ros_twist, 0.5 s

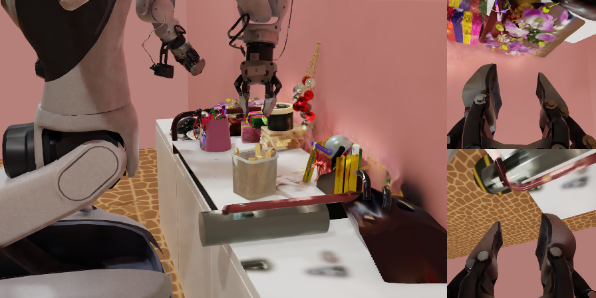R 362 -254 217, -10 -21 -97, 89 -46 0, 38. L 336 354 227, 52 30 -80, -50 86 -1, 40. Camera 49 -1295 466, 22 93 -29, 97 -23 0

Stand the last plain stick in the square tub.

right_twist: {linear: {x: -0.003, y: -0.012, z: 0.007}, angular: {x: 0.08, y: -0.06, z: -0.25}}
right_gripper: {position: 0.039}
left_twist: {linear: {x: 0.000, y: 0.000, z: 0.000}, angular: {x: 0.00, y: 0.00, z: 0.00}}
left_gripper: {position: 0.040}
